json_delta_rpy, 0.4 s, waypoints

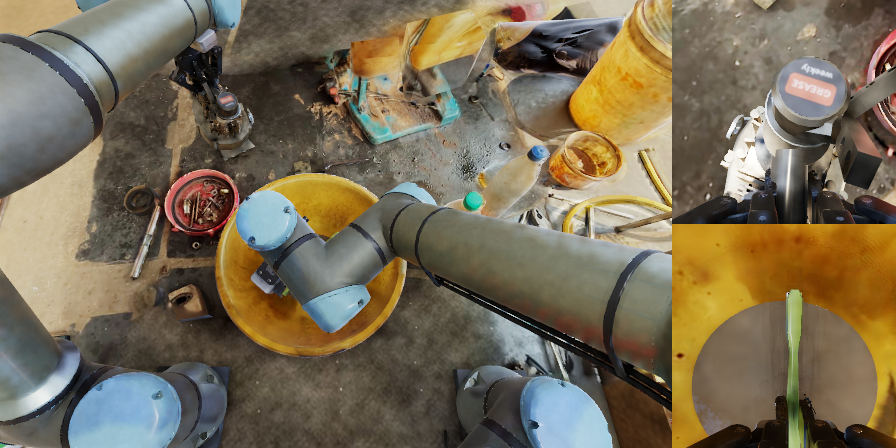R 274 69 57, 12 -10 -99, 63 77 0, 10. L 654 308 142, -13 -10 -99, -82 56 5, 21. Camera 68 14 747, 39 0 -92, 1 -100 0

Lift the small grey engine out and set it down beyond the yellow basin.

{"right": {"position": {"x": 0.1, "y": 0.1, "z": -11.4}, "rotation": {"roll": 0.0, "pitch": 0.0, "yaw": 0.1}, "grip": 0.00}, "left": {"position": {"x": 5.9, "y": 12.3, "z": -10.9}, "rotation": {"roll": -5.4, "pitch": 2.7, "yaw": -0.1}, "grip": 0.00}}
